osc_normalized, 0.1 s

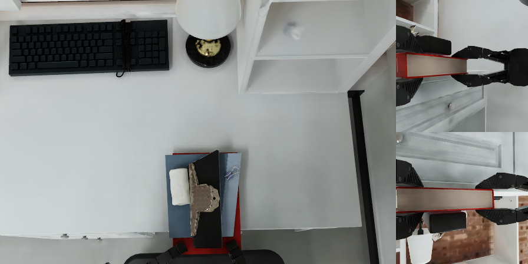R 161 -67 19, 90 44 0, 0 0 100, 37. L 158 58 19, 49 -87 0, 0 0 -100, 37. Camera 154 17 1198, 25 -1 -97, -2 -100 0

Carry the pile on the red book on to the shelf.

[0.001, 0.001, -0.003, 0.000, 0.000, 0.000, 1.00, 0.005, -0.001, 0.006, 0.002, -0.005, -0.005, 1.00]
